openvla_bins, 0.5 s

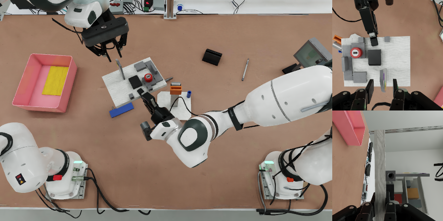R -100 -71 797, -61 -71 34, -2 -42 -91, 18. L -179 -189 686, 8 50 86, -89 42 -15, 36. Camera 1036, 0 -36 -93

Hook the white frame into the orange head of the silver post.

129 157 112 110 141 132 0 128 128 129 128 128 128 103
